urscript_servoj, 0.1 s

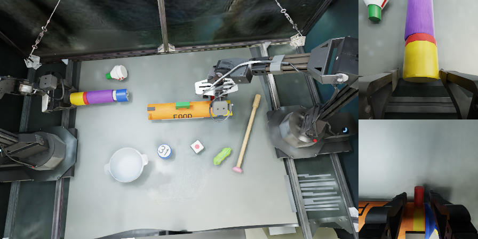R joints -29 8 29 -2 51 -116, 172 -170 40, 3 0 -100, -1 -100 0, 35. L joints 108 3 57 -52 57 147, 220 392 29, 2 -71 -71, -100 -1 -1, 60. Camera -181 -17 835, 32 -1 -95, -9 -100 -1
servoj([-0.5062, 0.1415, 0.5137, -0.0269, 0.8877, -2.0270]) # right
rq_move(110) # right
servoj([1.8893, 0.0601, 0.9956, -0.9082, 1.0017, 2.5669]) # left
rq_move(5) # left

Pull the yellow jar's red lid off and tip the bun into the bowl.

rq_move(108) # right
servoj([1.8868, 0.0615, 1.0059, -0.9105, 1.0018, 2.5689]) # left
rq_move(0) # left
